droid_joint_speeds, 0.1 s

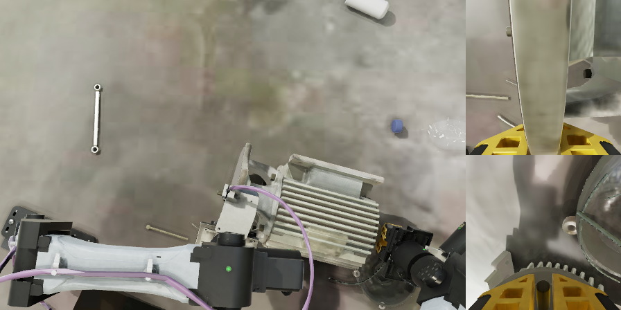R joints -21 79 48 -46 -19 64, 263 -353 76, 31 22 -92, -94 -9 -33, 9. L joints -73 120 117 -89 -13 -80, 151 -53 157, 20 11 -97, 13 -99 -8, 12. Camera 176 -56 861, 16 6 -98, 37 -93 0

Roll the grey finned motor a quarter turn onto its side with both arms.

[-0.01, 0.01, 0.01, -0.02, -0.01, -0.03, 1.00, 0.00, 0.00, 0.00, 0.00, 0.00, 0.00, 1.00]
